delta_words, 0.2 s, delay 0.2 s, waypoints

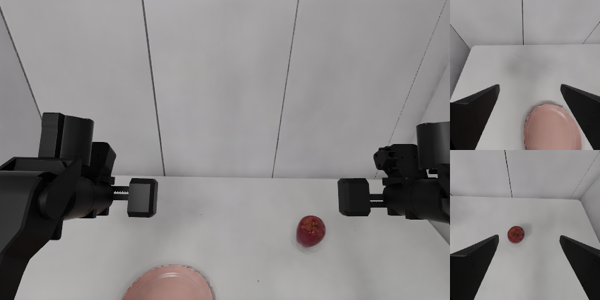R 295 341 384, -1 63 78, 100 -2 2, 86. L -197 349 374, 1 66 75, 100 0 -1, 86. Camera 617, 2 54 84, 100 -3 0

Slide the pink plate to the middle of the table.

L left 5 down 20 near 13 tipaway 0
